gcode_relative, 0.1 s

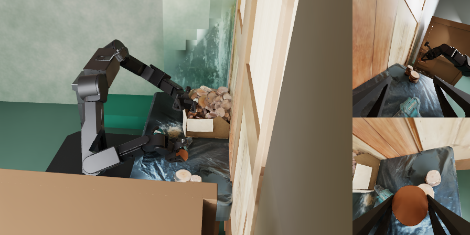R 441 -288 195, 61 36 -70, 10 -92 -39, 61. L 439 34 247, 34 -94 5, -90 -31 31, 84. Camera 546 -1549 1284, -9 82 -56, 99 11 0

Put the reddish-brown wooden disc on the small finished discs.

T1 G91 G1 X-2.0 Y-11.8 Z-12.5 A-5.4 B-1.7 C0.0 S47.8
T2 G91 G1 X0.0 Y0.0 Z0.0 A0.0 B0.0 C0.0 S84.9
